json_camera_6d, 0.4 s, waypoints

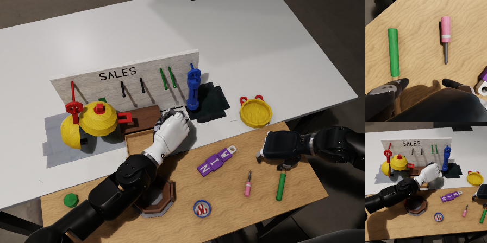R 250 124 863, -11 68 73, -94 -31 14, 47, tips -31 77 171, -33 142 178, -32 98 117, -52 101 114, -69 103 109. L -33 -15 840, -14 -61 78, 95 -31 -7, 52, tips -7 78 174, -7 146 186, 6 98 122, 25 101 123, 44 103 122. Camera 862, 0 -50 -87
{"right": {"position": [0.250, 0.124, 0.863], "rotation": [-0.313, 0.670, -0.673, -0.943, -0.305, 0.135], "gripper": 0.047, "thumb": [-0.031, 0.077, 0.171], "index": [-0.033, 0.142, 0.178], "middle": [-0.032, 0.098, 0.117], "ring": [-0.052, 0.101, 0.114], "little": [-0.069, 0.103, 0.109]}, "left": {"position": [-0.033, -0.015, 0.840], "rotation": [-0.282, -0.733, -0.619, 0.949, -0.310, -0.066], "gripper": 0.052, "thumb": [-0.007, 0.078, 0.174], "index": [-0.007, 0.146, 0.186], "middle": [0.006, 0.098, 0.122], "ring": [0.025, 0.101, 0.123], "little": [0.044, 0.103, 0.122]}}

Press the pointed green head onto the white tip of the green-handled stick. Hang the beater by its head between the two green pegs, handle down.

{"right": {"position": [0.250, 0.123, 0.863], "rotation": [-0.312, 0.672, -0.672, -0.943, -0.304, 0.135], "gripper": 0.044, "thumb": [-0.031, 0.077, 0.171], "index": [-0.033, 0.142, 0.178], "middle": [-0.032, 0.098, 0.117], "ring": [-0.052, 0.101, 0.114], "little": [-0.069, 0.103, 0.109]}, "left": {"position": [-0.108, 0.042, 0.835], "rotation": [-0.672, -0.635, -0.381, 0.716, -0.688, -0.116], "gripper": 0.059, "thumb": [-0.007, 0.078, 0.174], "index": [-0.007, 0.145, 0.186], "middle": [0.006, 0.098, 0.122], "ring": [0.025, 0.101, 0.123], "little": [0.044, 0.103, 0.122]}}
